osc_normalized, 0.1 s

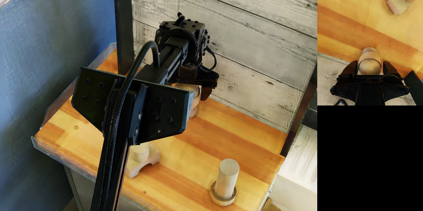R 435 132 55, 14 7 -99, -43 90 1, 55. Camera -15 -104 681, 50 33 -80, 55 -84 0

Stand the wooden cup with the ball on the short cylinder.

[0.002, -0.006, 0.008, 0.000, 0.000, 0.000, 0.45]
